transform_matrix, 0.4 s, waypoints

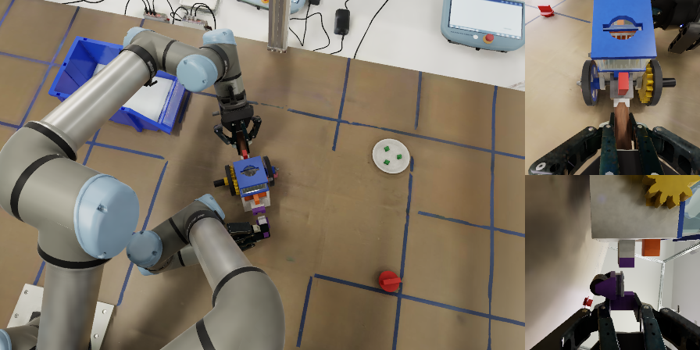R 386 -100 91, 44 -90 1, 25 14 96, 34. L 607 12 61, -57 -29 -77, -45 89 0, 23. Camera 256 -122 972, 30 7 -95, 22 -98 0
right matrix: 0.860 0.250 0.445 0.386 0.424 0.136 -0.896 -0.100 -0.284 0.959 0.011 0.091; gripper: 0.034
left matrix: -0.690 -0.453 -0.565 0.607 -0.347 0.892 -0.290 0.012 0.636 -0.004 -0.772 0.061; gripper: 0.023

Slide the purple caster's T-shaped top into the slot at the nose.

right matrix: 0.855 0.266 0.445 0.390 0.421 0.146 -0.895 -0.098 -0.303 0.953 0.013 0.096; gripper: 0.009
left matrix: -0.685 -0.453 -0.571 0.607 -0.344 0.892 -0.294 0.012 0.642 -0.005 -0.766 0.059; gripper: 0.000
